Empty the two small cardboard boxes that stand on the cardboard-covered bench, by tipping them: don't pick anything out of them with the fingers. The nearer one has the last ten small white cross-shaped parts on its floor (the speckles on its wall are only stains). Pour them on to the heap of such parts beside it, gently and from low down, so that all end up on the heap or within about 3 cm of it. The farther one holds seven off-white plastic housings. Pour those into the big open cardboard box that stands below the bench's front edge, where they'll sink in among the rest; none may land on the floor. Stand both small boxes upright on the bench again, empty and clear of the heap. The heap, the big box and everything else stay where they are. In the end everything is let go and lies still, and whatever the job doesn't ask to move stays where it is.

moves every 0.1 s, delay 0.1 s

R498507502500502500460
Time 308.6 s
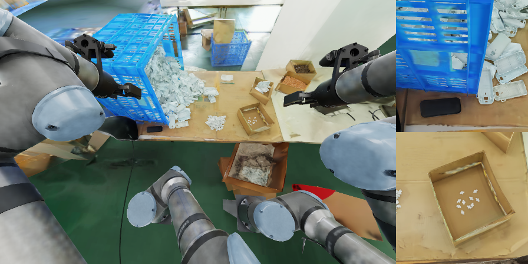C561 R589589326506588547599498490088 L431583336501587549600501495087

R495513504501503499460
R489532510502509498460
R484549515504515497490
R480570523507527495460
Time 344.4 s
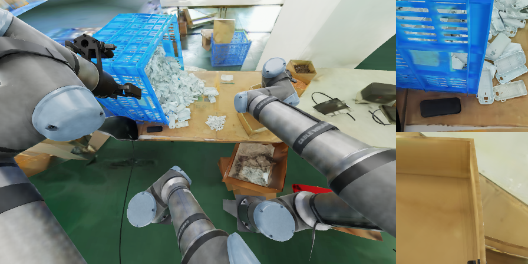C561 R604640380543585529558499419004 L431583336501587549600501495087

R570523594512473489496
R570519596510473492496
R568521596507474494496
R566523595505474496496
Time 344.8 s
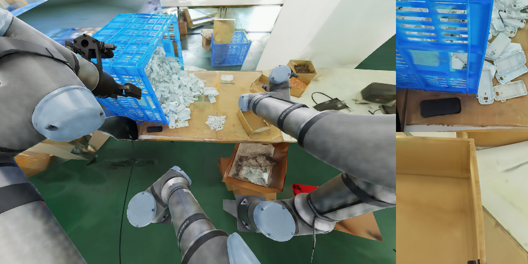C561 R618646400543578545573500432004 L431583336501587549600501495087

R556538580503478498496
R545551565502483499496
R531560543501488500496
R519565526501493500496
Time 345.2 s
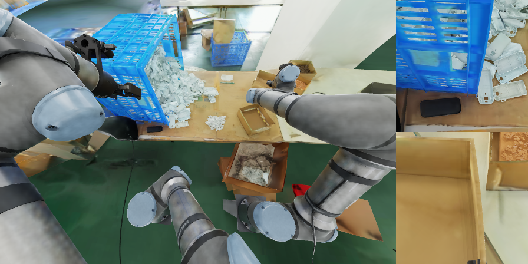C561 R634655423534575556586499449004 L431583336501587549600501495087

R510560514501496500496
R505553506
R503541503
R502530501
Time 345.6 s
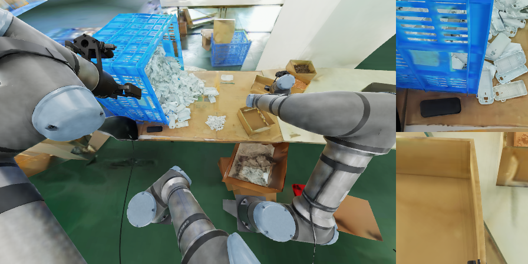C561 R637669428531575558588500453004 L431583336501587549600501495087

R501520499
R501512499
R501506499
R501504499
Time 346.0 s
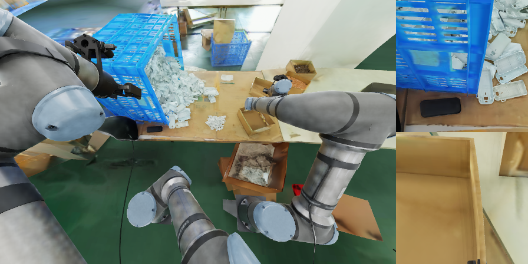C561 R638675428531575559588500453004 L431583336501587549600501495087

R501502499
hold
hold
hold
R500501499500500500531
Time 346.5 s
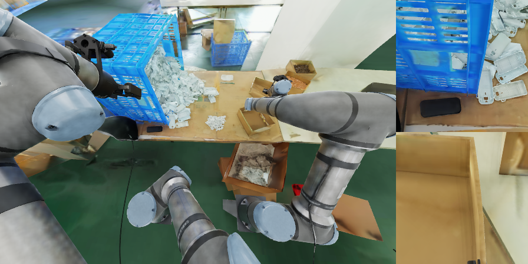C561 R638675428531575559588500453004 L431583336501587549600501495087

R500500499500500500531
R500500500500500500531
R500500500500500500531
R500499500500500500525
